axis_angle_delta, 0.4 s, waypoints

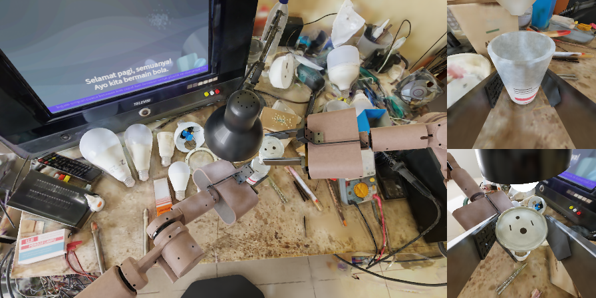R 495 -81 185, 23 81 -53, 96 -27 1, 58. L 493 -81 45, 45 -77 -46, -86 -50 1, 50. Camera 263 118 683, 43 -16 -89, -13 -99 11

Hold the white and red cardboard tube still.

right position: 0.1 -0.1 -2.0; rotation: -0.62 -0.76 0.22 0.3; gripper: 4.7
left position: 0.0 0.0 0.0; gripper: 4.7
